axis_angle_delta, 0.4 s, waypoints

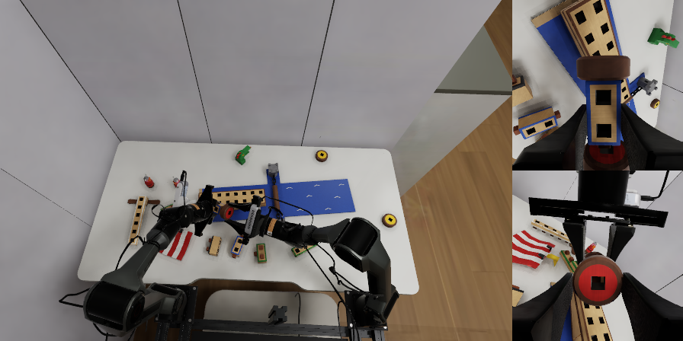R 260 135 178, 35 93 -10, 76 -22 61, 51. L 283 192 164, 46 -32 -83, 81 -23 54, 31. Camera -82 42 1089, 48 1 -88, 2 -100 0

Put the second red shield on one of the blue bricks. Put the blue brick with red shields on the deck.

right position: 0.2 0.3 -0.6; rotation: -0.52 0.85 0.06 1.1; gripper: 3.8
left position: 0.0 0.0 0.0; rotation: -0.49 0.02 0.87 0.3; gripper: 1.7
